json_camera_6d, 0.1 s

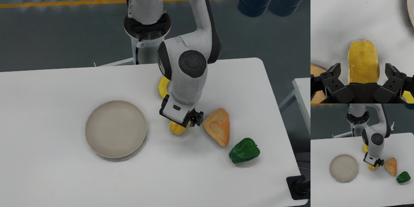R 90 53 888, 0 46 89, -86 -45 23, 85. Camera 859, 1 -47 -88
{"arm": {"position": [0.090, 0.053, 0.888], "rotation": [-0.504, 0.767, -0.396, -0.864, -0.448, 0.232], "gripper": 0.085}}

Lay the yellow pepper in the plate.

{"arm": {"position": [0.090, 0.067, 0.905], "rotation": [-0.518, 0.757, -0.398, -0.855, -0.462, 0.235], "gripper": 0.085}}
